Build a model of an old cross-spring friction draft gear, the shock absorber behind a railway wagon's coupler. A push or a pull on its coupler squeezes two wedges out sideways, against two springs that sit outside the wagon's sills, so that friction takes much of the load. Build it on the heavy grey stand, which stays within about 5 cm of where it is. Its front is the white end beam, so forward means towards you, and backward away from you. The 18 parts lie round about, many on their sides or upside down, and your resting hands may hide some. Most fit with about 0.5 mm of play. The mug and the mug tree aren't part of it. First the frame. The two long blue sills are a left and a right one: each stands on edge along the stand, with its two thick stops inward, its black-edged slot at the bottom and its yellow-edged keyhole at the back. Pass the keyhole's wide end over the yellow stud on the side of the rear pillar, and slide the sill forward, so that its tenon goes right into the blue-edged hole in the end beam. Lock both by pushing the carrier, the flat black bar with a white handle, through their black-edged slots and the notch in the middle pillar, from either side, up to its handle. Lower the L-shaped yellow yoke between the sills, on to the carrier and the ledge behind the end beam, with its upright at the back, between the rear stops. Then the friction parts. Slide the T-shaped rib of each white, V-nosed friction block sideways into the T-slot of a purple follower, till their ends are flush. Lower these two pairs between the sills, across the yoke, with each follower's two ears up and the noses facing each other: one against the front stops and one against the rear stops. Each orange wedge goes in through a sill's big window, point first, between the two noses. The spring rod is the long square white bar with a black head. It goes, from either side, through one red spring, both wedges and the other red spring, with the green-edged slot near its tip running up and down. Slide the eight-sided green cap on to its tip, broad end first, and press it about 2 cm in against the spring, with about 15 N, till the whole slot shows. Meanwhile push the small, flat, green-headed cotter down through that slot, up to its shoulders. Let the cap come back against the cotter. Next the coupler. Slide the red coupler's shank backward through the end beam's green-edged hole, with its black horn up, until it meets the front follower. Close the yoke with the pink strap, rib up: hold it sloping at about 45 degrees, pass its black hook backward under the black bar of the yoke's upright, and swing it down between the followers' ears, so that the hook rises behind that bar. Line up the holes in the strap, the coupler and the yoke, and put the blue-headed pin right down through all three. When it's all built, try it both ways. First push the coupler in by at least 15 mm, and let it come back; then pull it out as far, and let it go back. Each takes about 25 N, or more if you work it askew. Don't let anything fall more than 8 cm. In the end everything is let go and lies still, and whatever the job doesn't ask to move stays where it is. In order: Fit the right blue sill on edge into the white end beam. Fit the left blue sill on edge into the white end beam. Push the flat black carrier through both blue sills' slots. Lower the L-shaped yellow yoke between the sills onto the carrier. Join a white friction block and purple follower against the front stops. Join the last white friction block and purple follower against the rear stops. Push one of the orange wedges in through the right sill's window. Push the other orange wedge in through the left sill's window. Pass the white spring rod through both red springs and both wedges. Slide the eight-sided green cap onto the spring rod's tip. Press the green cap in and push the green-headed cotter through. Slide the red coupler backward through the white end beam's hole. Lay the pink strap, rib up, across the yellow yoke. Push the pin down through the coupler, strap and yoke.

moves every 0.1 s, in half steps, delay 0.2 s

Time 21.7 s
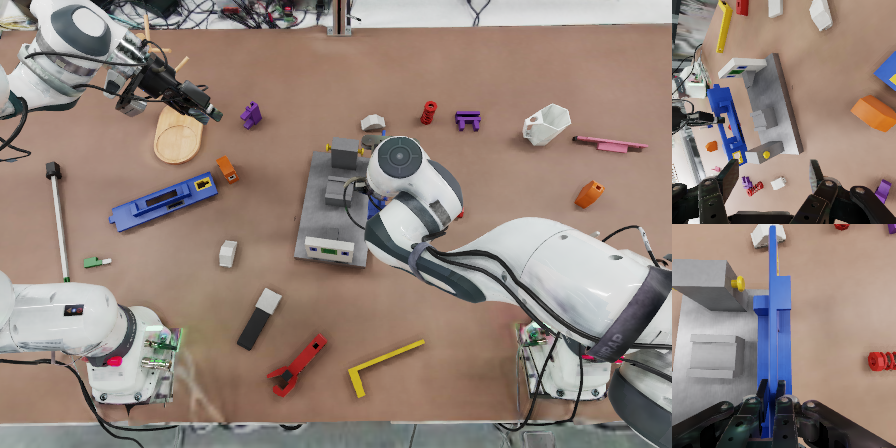C570 R523723355501596526600501491009e590603258 L429693386566572477437569535070e374589295

R488534509503508497491
R495526509503508497491
R497522509503508497491
R497520508501506498491
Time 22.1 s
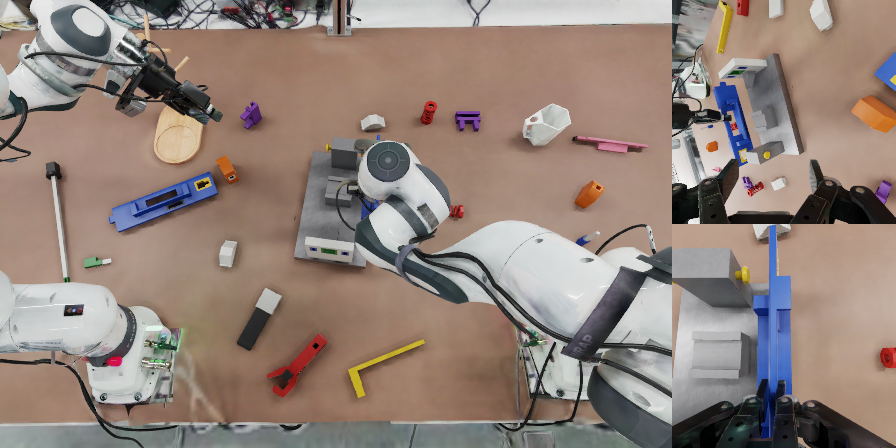C570 R520727354502596526600501490009e586606258 L429693386566572476437569535070e374589295

R495520507501506498491
R497518508501506498491
R500514506
R500508504
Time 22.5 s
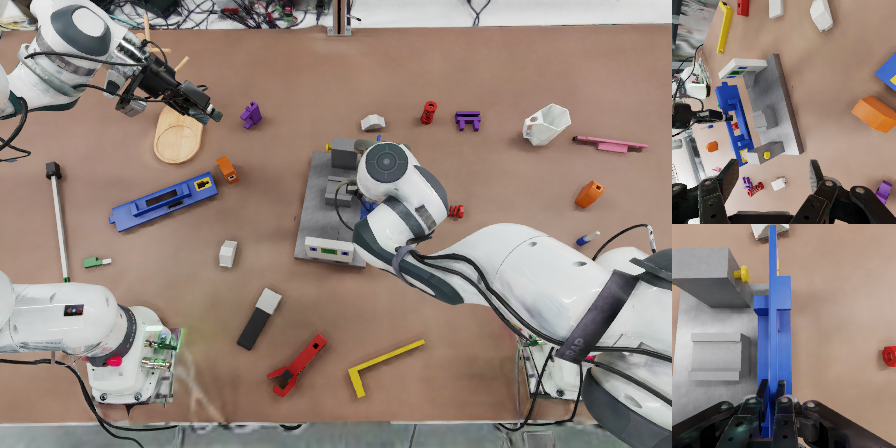C570 R520728355502596526599501488009e585607258 L429693386566572476437569535070e374589295

hold
hold
R500496496
R501494496
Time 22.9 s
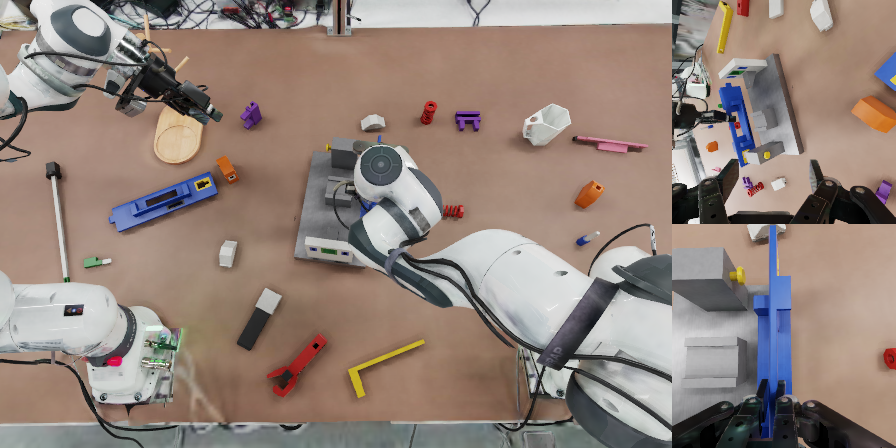C570 R520730356504596528599500487009e582610257 L429693386566572476437569535070e374589295

R501496496
R501496496
R501496496
R501496496
R502496494
R502496494
R502496494
R502498494
R503500497
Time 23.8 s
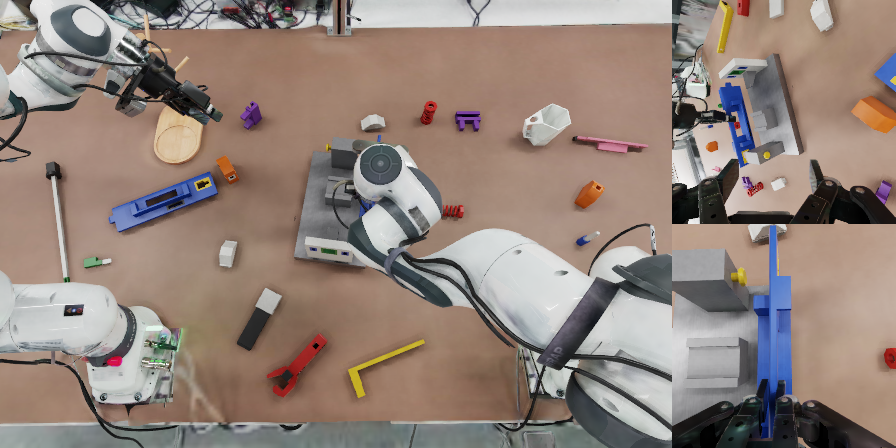C570 R519730356503596527599500486009e582609257 L429693386566572476437569534070e374589295

R505502498
R505502498
R504502500
hold
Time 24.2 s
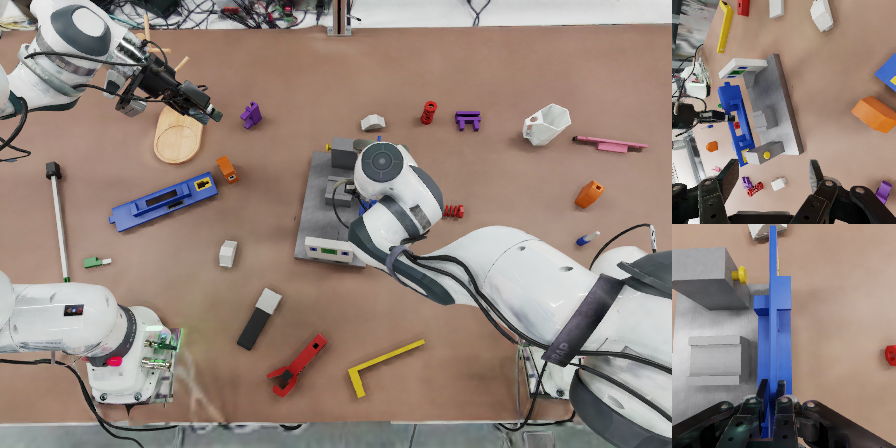C570 R519729355503596526599501486009e583609257 L429693386566572476437569534070e374589295

hold
hold
hold
hold
hold
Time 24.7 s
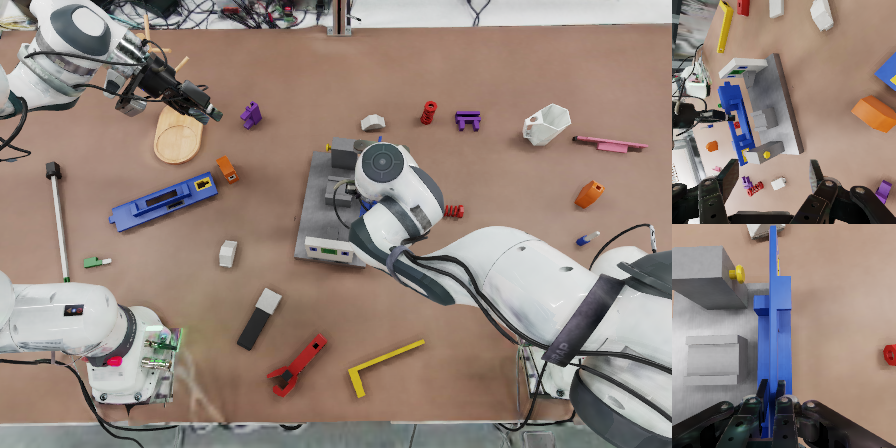C570 R520729355503597526599501486009e583609257 L429693386566572476437569535070e374589295

R500500504
R502500505
R502500505
R499498504
R495498502503498499491
R489496502
R482496502504496500491
R477496504
R475496506
R476496508
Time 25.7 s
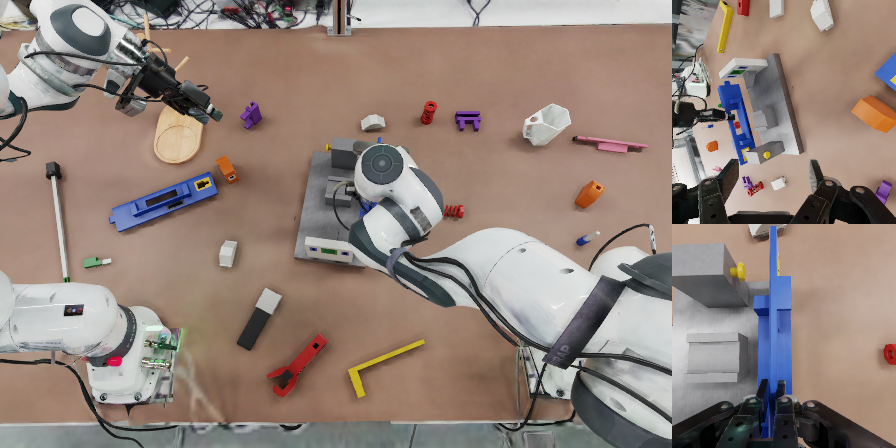C570 R519729354503596526599501487009e583609257 L429693386566572476437569535070e374589295

R475500510
R473502509
R477504511
R477506511
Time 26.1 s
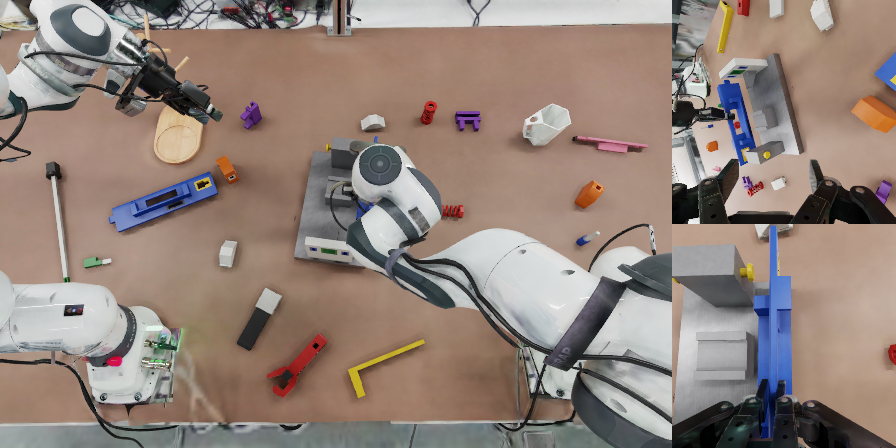C570 R517728354502596527599502488009e583609257 L429693386566572476437569535070e374589295

R476508513
R476510513
R476510514
R477512515
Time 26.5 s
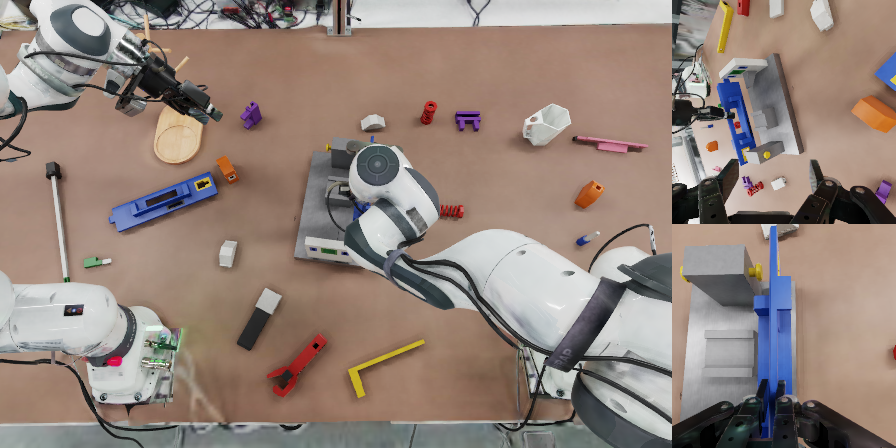C570 R515727354501596527599503489009e583609257 L429693386566572476437569534070e374589295

R482512515
R483512513
R485512512
R486510510
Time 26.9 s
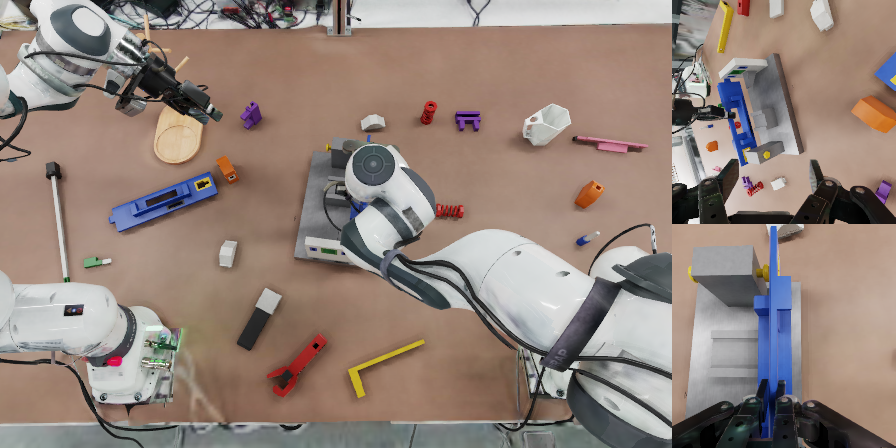C570 R513727354500596527599503489009e582609257 L429693386566572476437569534070e374589295

R486510508
R488508509
R488508509
R488512510
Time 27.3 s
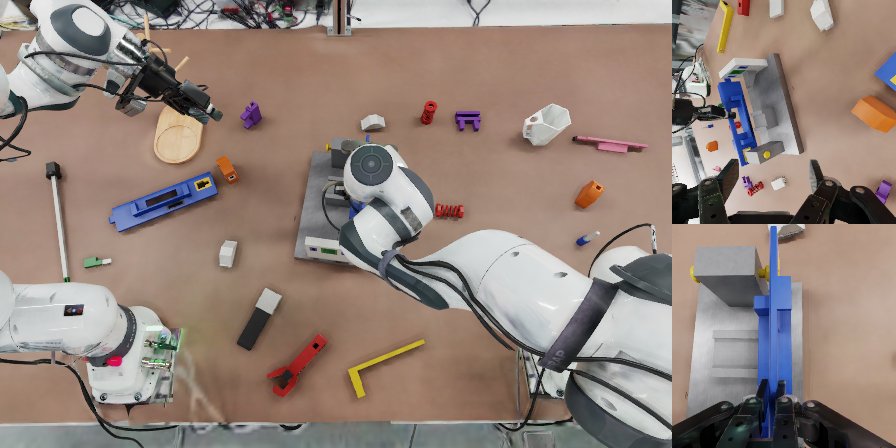C570 R513727355501596528599502490009e582610257 L429693386566572476437569534070e374589295

R487516512
R486516514
R486516514
R487514512
R486512510
R484510509
R483508506
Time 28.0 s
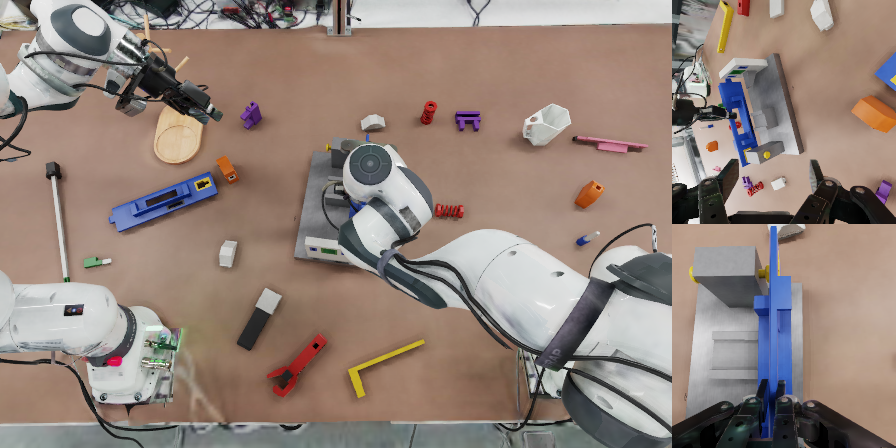C570 R513728355501596528599502490009e581610257 L429693386566572476437569534070e374589295

R483506506
R483502505
R482502502
R482500504
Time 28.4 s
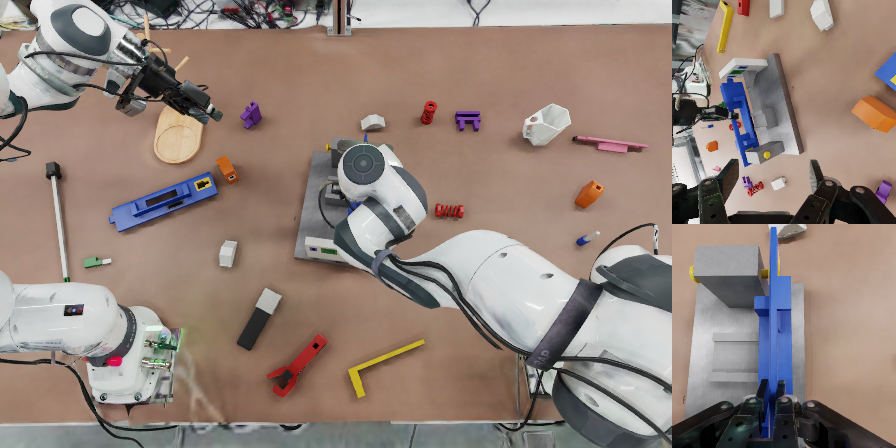C570 R511729356503596528599500489009e579612257 L429693386566572476437569534070e374589295

R482500504
R482500504
R486502503
R489502502
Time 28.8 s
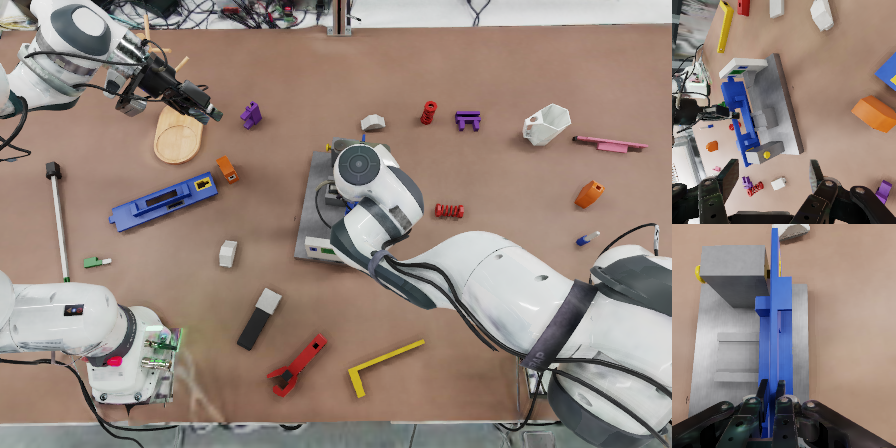C570 R510729356503596528599500490009e578613257 L429693386566572476437569534070e374589295

R491502501
R493502502
R494502500
R496502500
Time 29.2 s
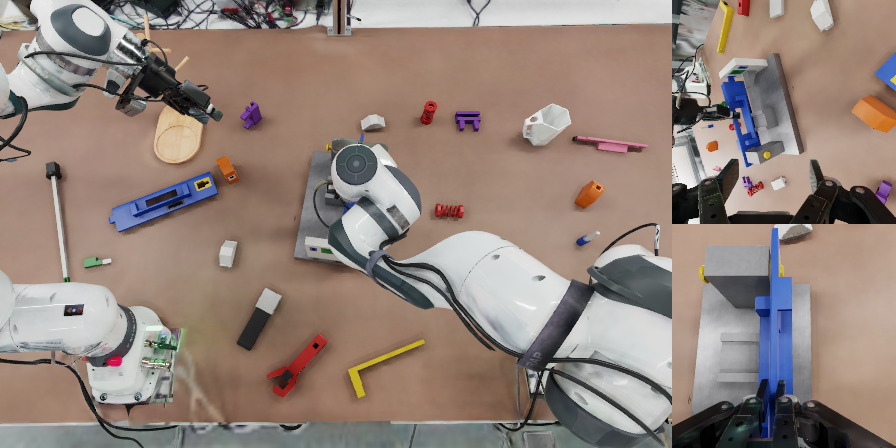C570 R509729356503596528599500489009e578613258 L429693386566572476437569534070e374589295

hold
hold
hold
hold
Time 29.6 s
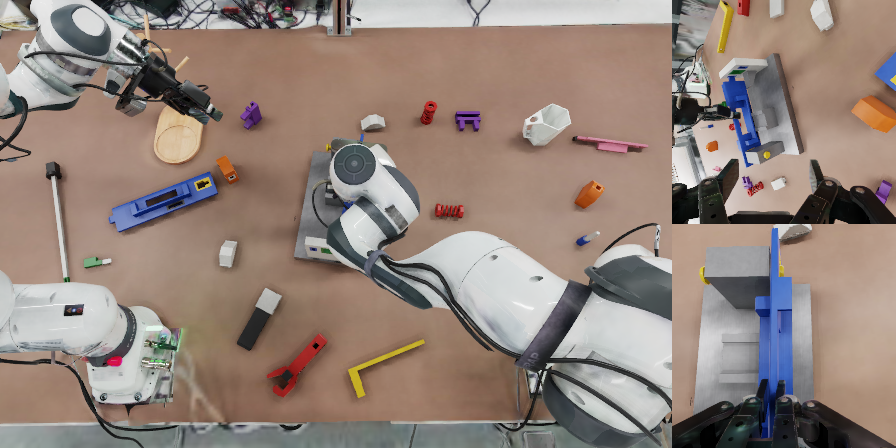C570 R508729356503596528599500488009e577614258 L429693386566572476437569534070e374589295

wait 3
R500500500499500502491
R500498500501500503491
R499498502502498505491
R497498503504498506491
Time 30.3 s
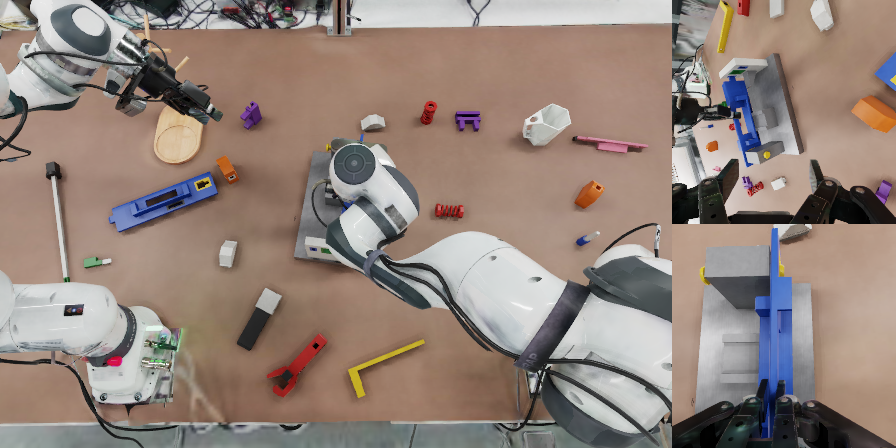C570 R508729356503596528599501488009e577614258 L429693386566572476437569534070e374589295

R499498504504498506491
R499498504503498503491
hold
hold
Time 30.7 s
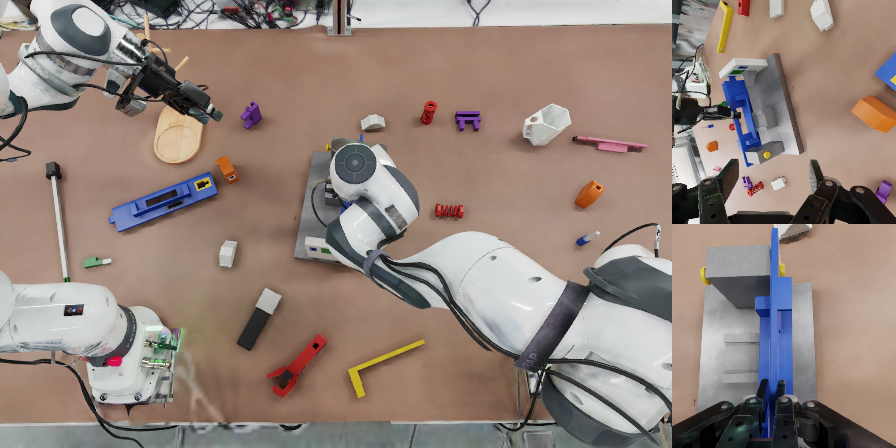C570 R508729356502596528599502487009e577614258 L429693386566572476437569534070e374589295

hold
hold
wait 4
R499498497
R497496497
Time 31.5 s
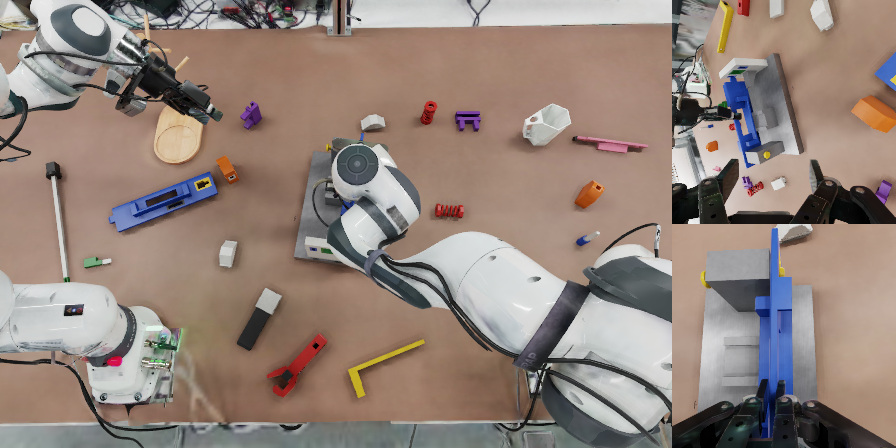C570 R508729357501596529599503487009e577614258 L429693386566572476437569534070e374589295

R497496497
R497496497
R497496497
R500496496
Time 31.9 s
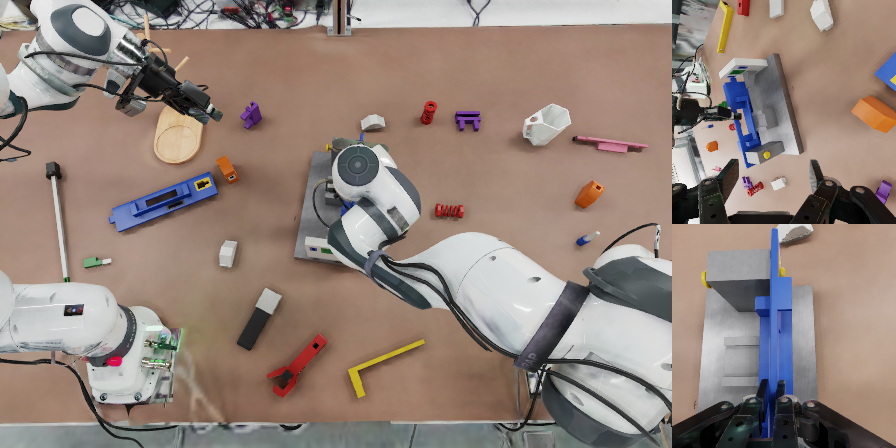C570 R508729357501596529599503488009e577614257 L429693386566572476437569534070e374589295

R500496494
R501496492
R502496490
R502496490
R500496487
R500496487
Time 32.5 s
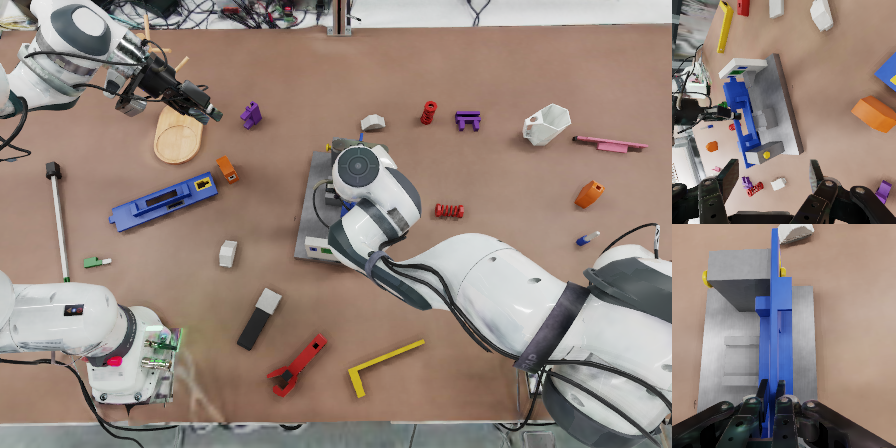C570 R508729357501595530599503488009e577614257 L429693386566572476437569534070e374589295

R500496489
R502496490
R501496492
R501496492
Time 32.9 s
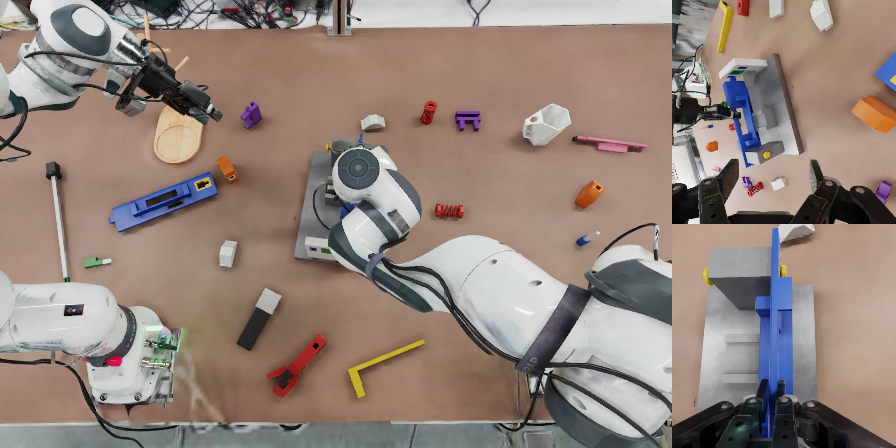C570 R508729356501595530599503489009e577614257 L429693386566572476437569534070e374589295

R501496492
R500496494
R502496494
R501498496
hold
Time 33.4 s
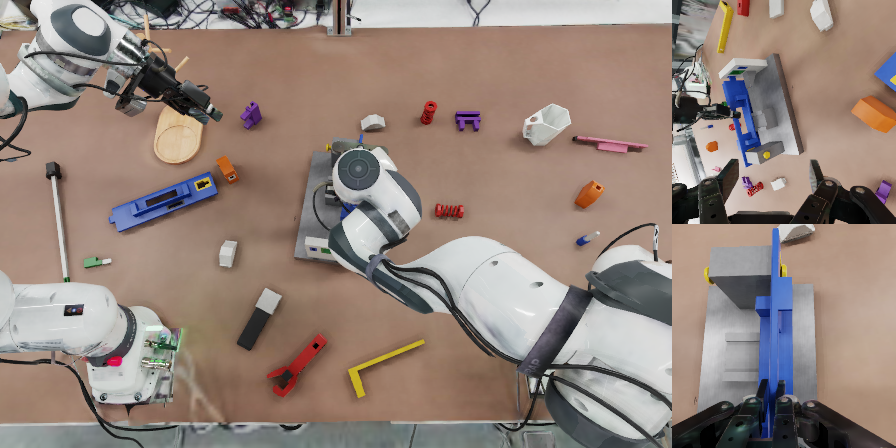C570 R508729356501595530599503489009e578614256 L429693386566572476437569534070e374589295

R501500496
R501500496
R501500492
R502500490
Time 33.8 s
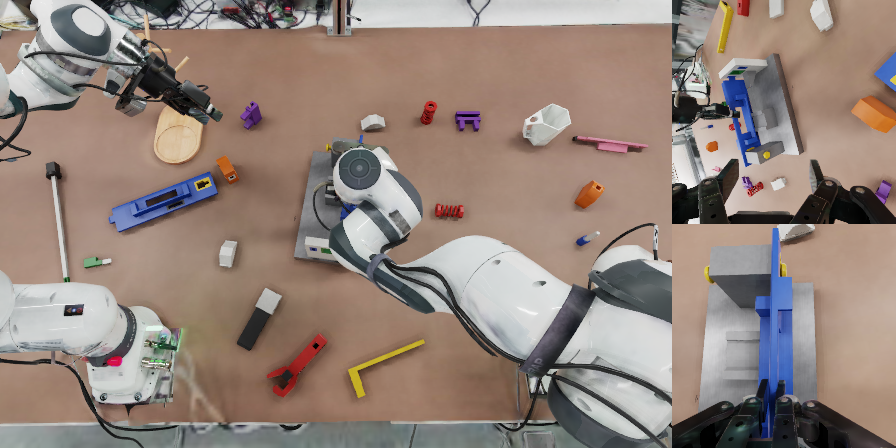C570 R508729355500596530599503489009e578613256 L429693386566572476437569534070e374589295

R499500485
R501500481
R499500478
R498500476
R497502469497500501491
R496502464
R495504462
R493504455494500500491
R491506450492500499491
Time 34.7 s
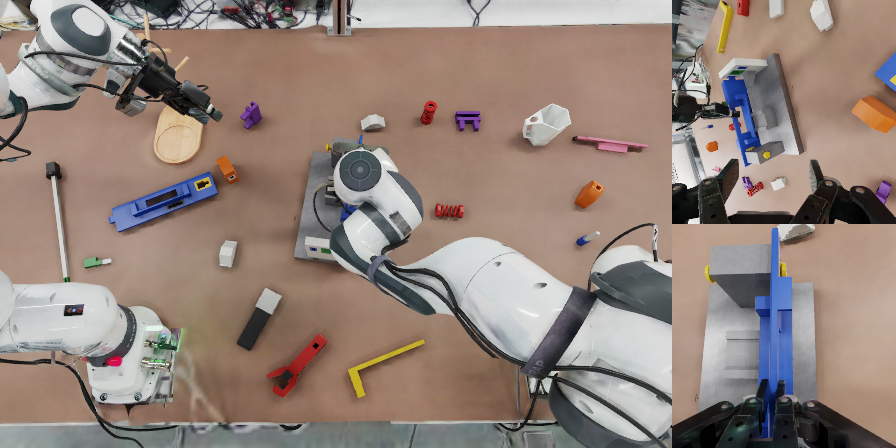C570 R508729355500595530599504489009e578613256 L429693386566572476437569534070e374589295

R490506447491500501491
R489506443489500500491
R500500500500500500491
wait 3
R500500496
R498502493
R498502489
R498502482
R497502480
R496502477
R494504470498500499491
R492504463496500499491
R491506456
R489508449494500500491
R487508442492500499491
R486510435490500498491
R483512430489498500491
R481512423487498500491
R480514416487498500491
R478514409485498501491
R477514406485498501491
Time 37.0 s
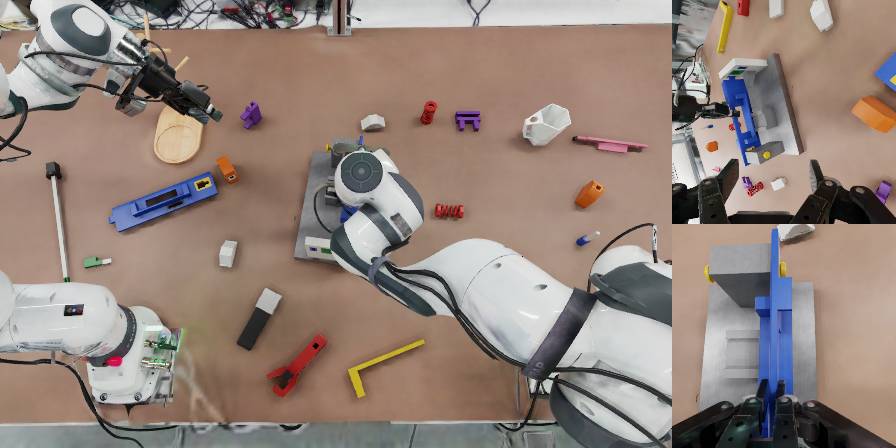C570 R508729355499595530599504489009e579613255 L429693386566572476437569534070e374589295

R500500500500500500491
hold
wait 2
R500500500500500500528
R500500500500500500528
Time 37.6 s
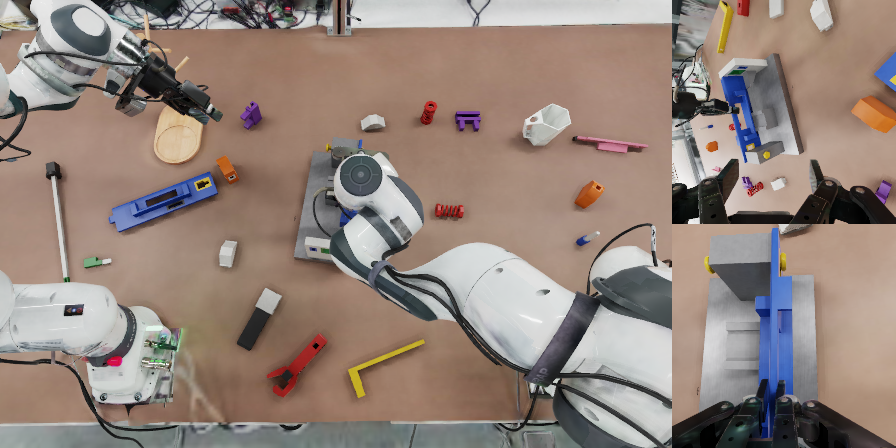C570 R507729352499596529599504489009e579613254 L429693386566572476437569535070e374589295

R501496498500498500528
R503496499501498498517
R508486496501498496506 L489510494503502503500
R511474493 L478522490505506508500
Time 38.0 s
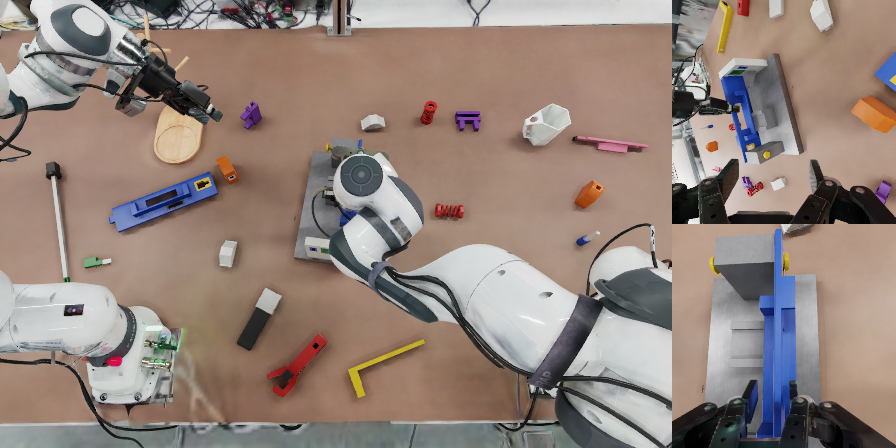C570 R506727351498596529599506489037e580613253 L429693386566572476437569535070e374589295

R516454487 L462538482512512515515
R522438480498498495500 L451550476518516521515
R556426486493490495500 L438564466523524530515
R592420493491482497500 L430570457529532538500
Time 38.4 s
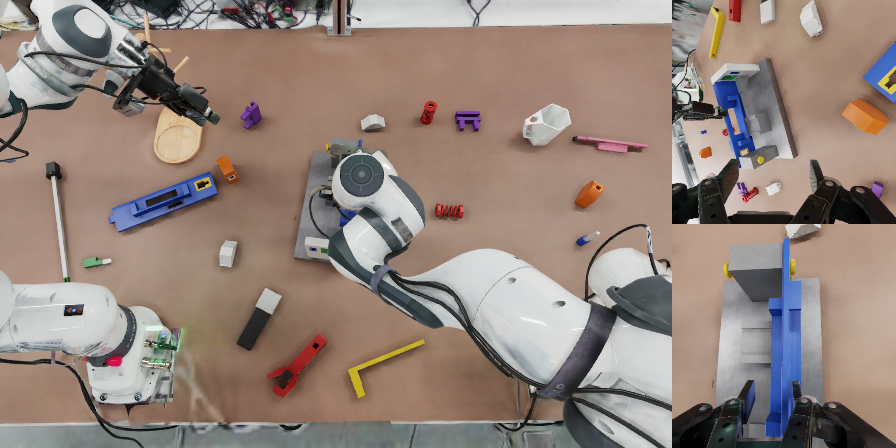C570 R504720350496595530599508490037e584610251 L425697386560576475434564540081e374589294

R632436506485470501533 L424570451530542547500
R659458509480462503533 L424570446532548552500
R665482509476456506531 L422568446531552556500
R656498510478452509519 L424570446529554555500
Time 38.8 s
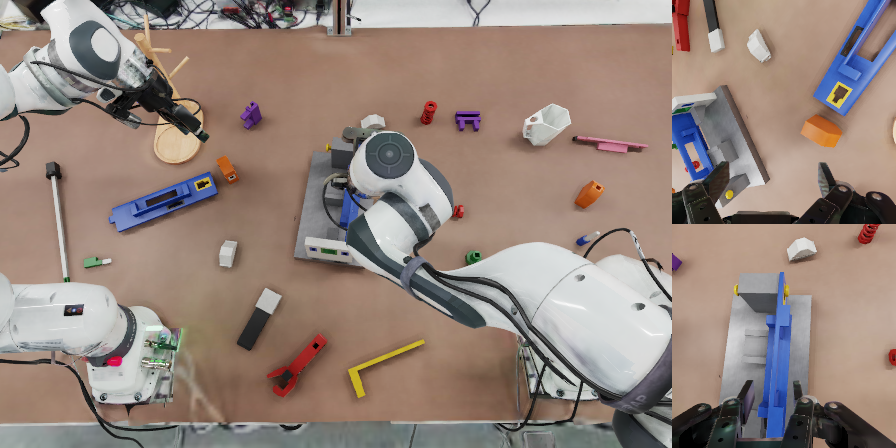C570 R516704352491596528600509500051e597602251 L413709382536590477431542559085e375589292

R643500510481452510507 L421572443522556555500
R632492512487452512500 L418574444518554556500
R632476519493452514500 L424574446514546550500
R640464519494452515500 L432574452509538544500
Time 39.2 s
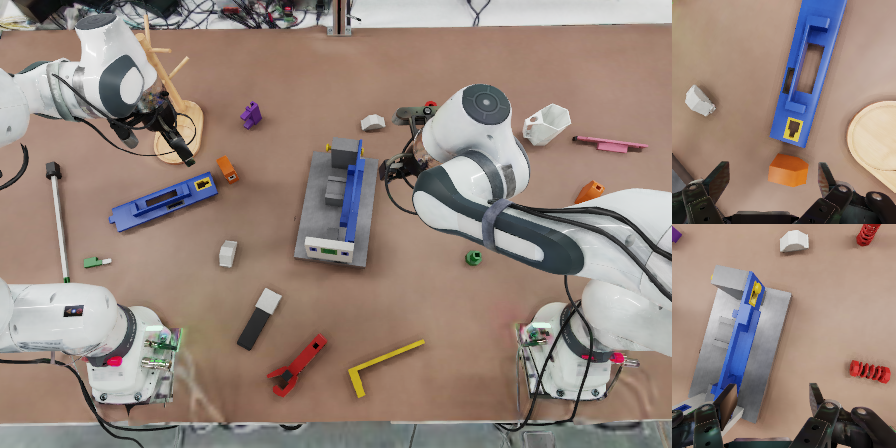C570 R537702354481597514597516519070e614592256 L402718377505598482442518579085e377588289

R638458519497458514500 L452570461506526530500
R632454517500464511500 L468566471504516518500
R610458508504474508500 L482560480501508509500
R589464503505480504500 L488554485
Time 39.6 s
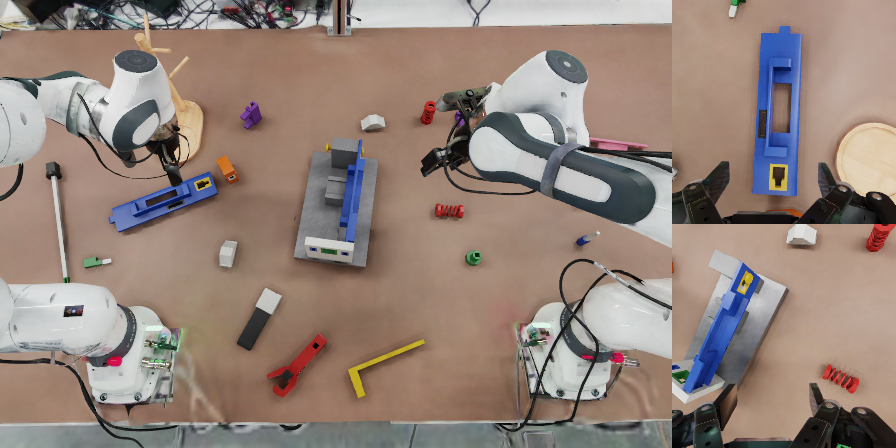C570 R556699359469595502588528539070e624589258 L392728371479597488457502590085e378588289

R567472497504486501500 L493538491
R557478495504490500500 L494526493
R541486494503494497500 L493516495
R532490495504496495500 L493510495
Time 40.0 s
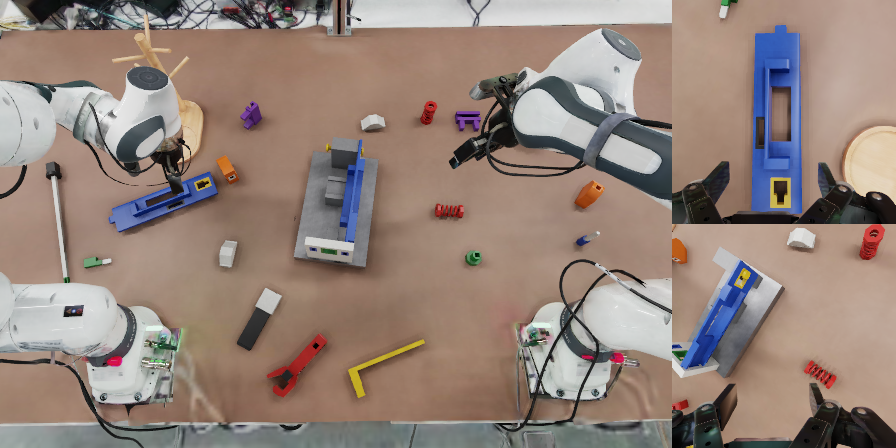C570 R568694361464593498582533547070e627589256 L391735369476596488460501591085e378589293

R524494494505498493500 L492508497
R522494493505498493500 L493508495
R522494493505498493500 L493508495
R522494493505498493500 L494506493
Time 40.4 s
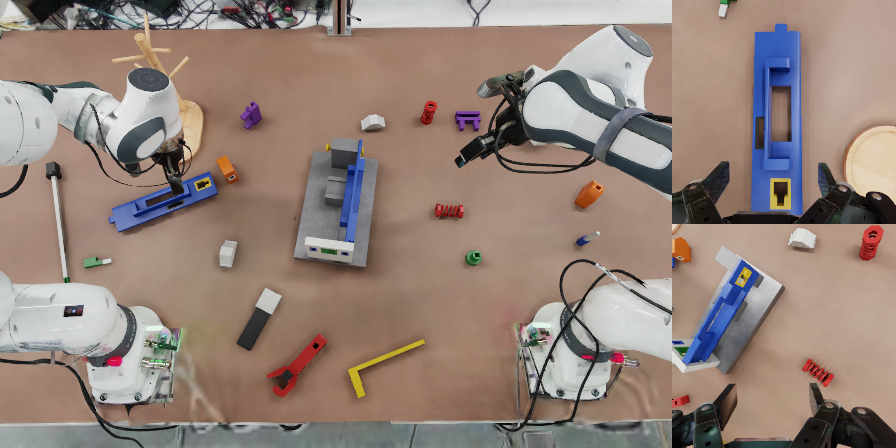C570 R570693361463593498581534548070e628590255 L391735369476596489459501591085e377589294

R521496495505498493500 L495504496
R520498497505500493500
R517500500502500494500
R510502502
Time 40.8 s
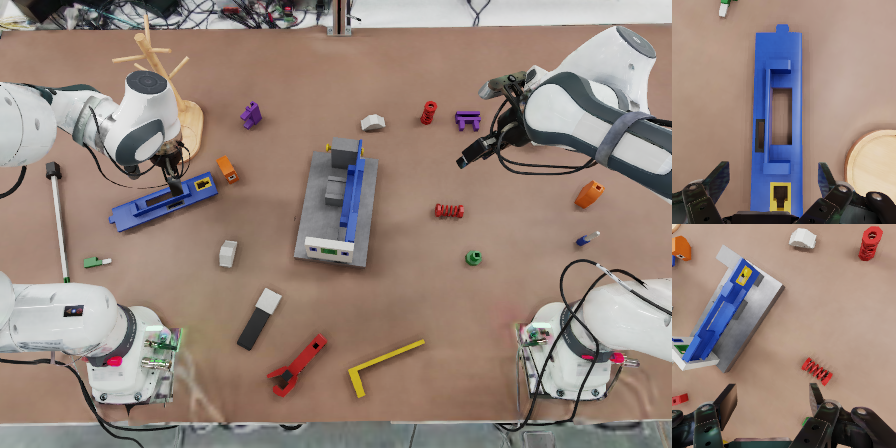C570 R571692360464593499581532549070e628590253 L390736369476597489459501591085e377589294

R503504503
R499504504
R496502505
R494502504
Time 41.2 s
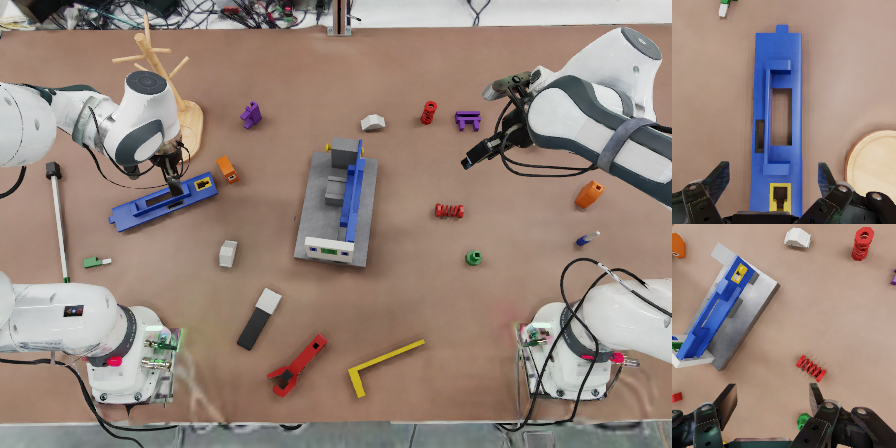C570 R573692360466594500581530550070e628591251 L390736369476597489459501591085e377589294

R494500504
R494500504
R494500504
R494500504
R494500504
R494500504
R497500503
R497502503
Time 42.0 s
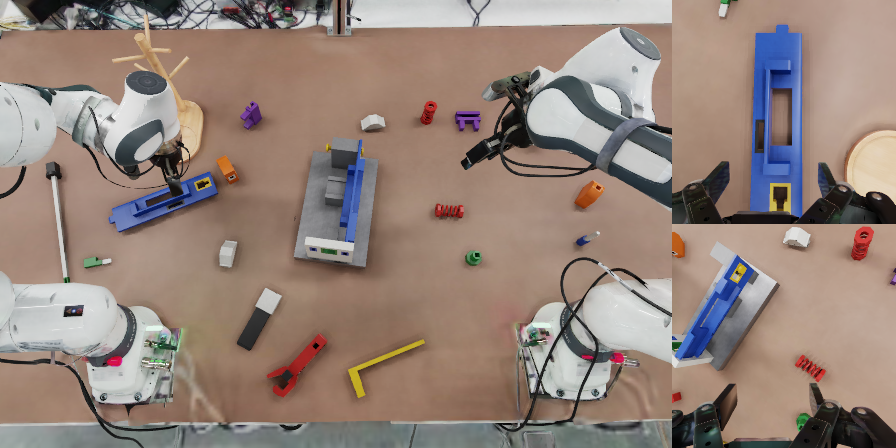C570 R573692360466594500581530550070e627591251 L390736369476597489459501591085e377589294

hold
hold
hold
hold
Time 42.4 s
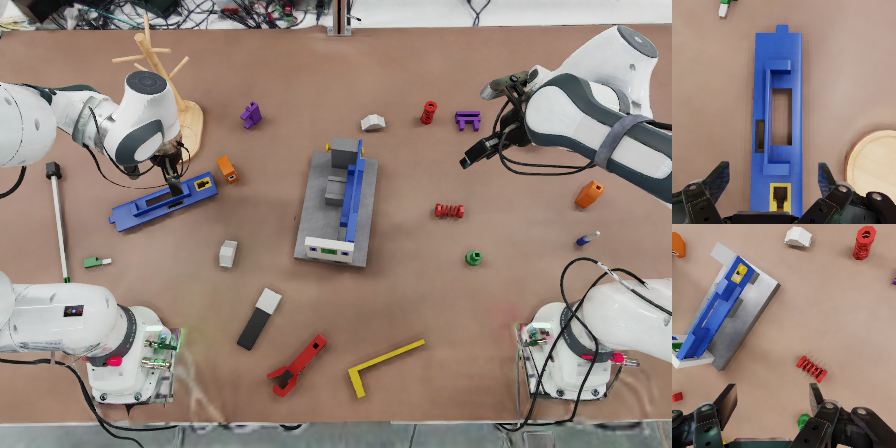C570 R572693360465594499581531550070e627590252 L390736369476597489459501591085e377589294

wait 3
L494520498
L489542494502500501500
L484564490
L483584483503500499500
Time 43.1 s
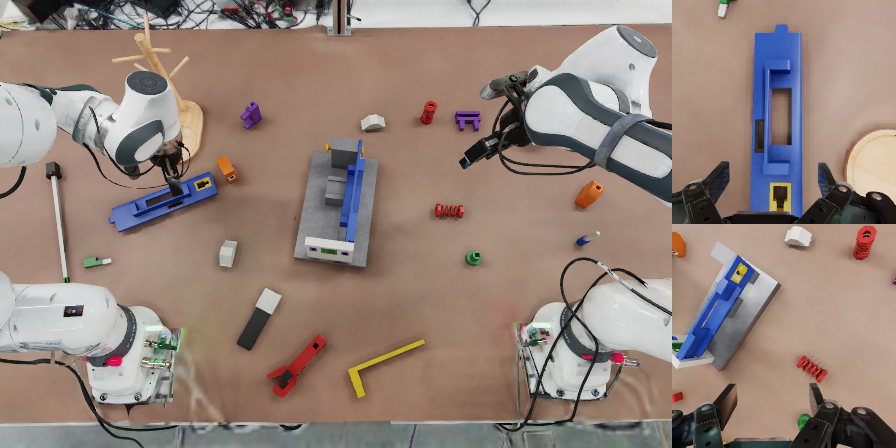C570 R572693360466594499581531550070e627590252 L390736369476596489459500591085e377590295

L483588481
L484584479
L487566483
L491550488499498497500
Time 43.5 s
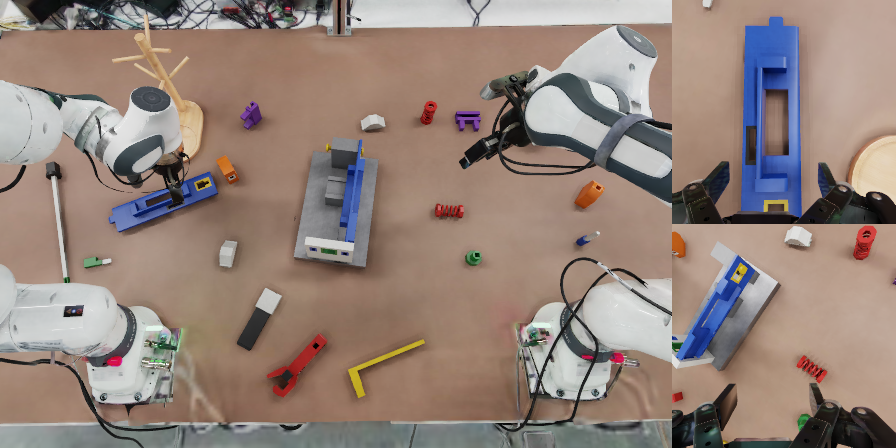C570 R572693360466594499581531550070e627590252 L387745368475596492460497592085e376591301

L495530492
L498518493
L500510496
L500508496
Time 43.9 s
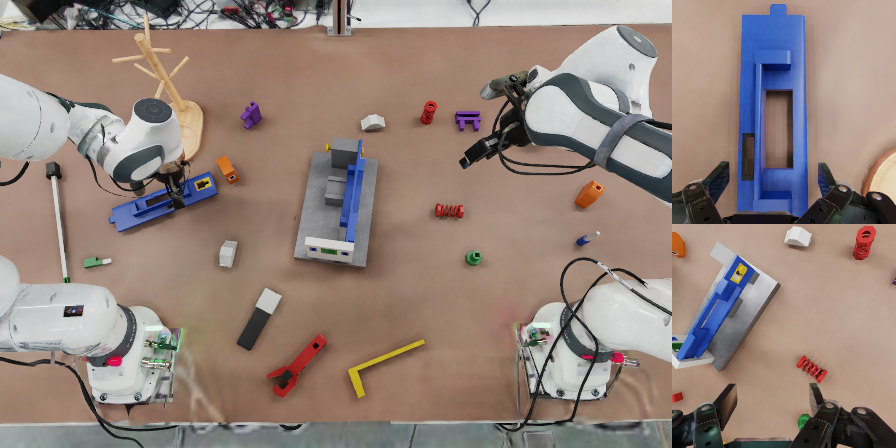C570 R572693360466594499581531549070e627590252 L386752367475597491460498591085e375594307

L500508496
L500508496
L500508496
L498508495
L498506495
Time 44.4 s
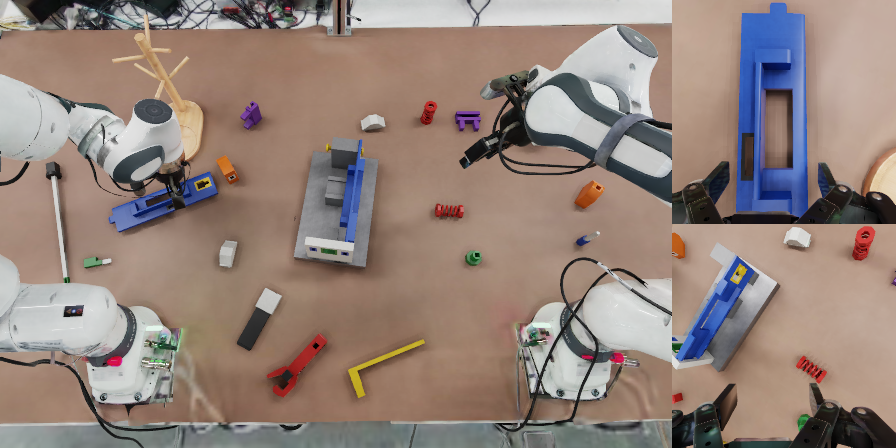C570 R572693361466594499581531549070e627590252 L386752367475597492459498591085e375594307

L498504495
hold
hold
hold
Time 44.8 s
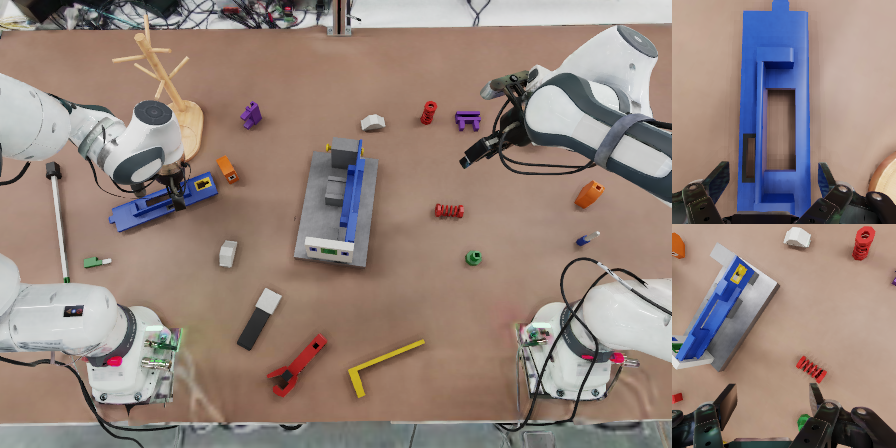C570 R572693361466594499581531549070e627590252 L386753366476597491459498591085e375594308

hold
hold
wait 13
L500500500
L500502500
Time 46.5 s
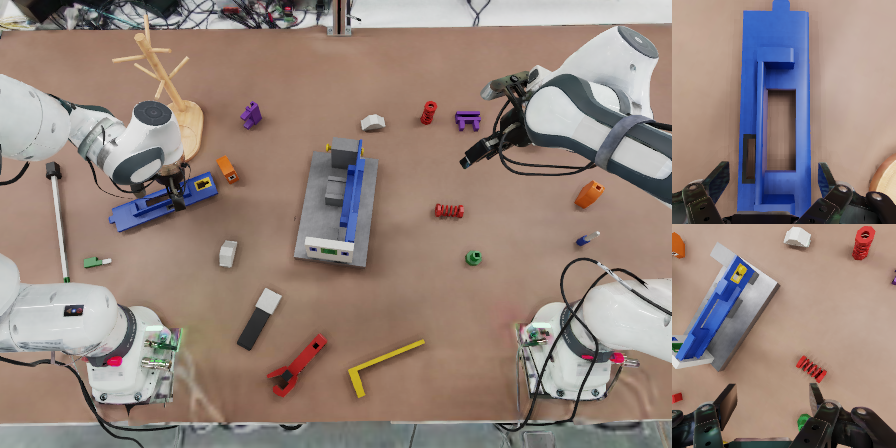C570 R572693360466594499581530549070e627590252 L386753366476597491459498591085e375594308

L498508499
L496516499
L494522498
L494528498
L496530500
L496530500e513514528
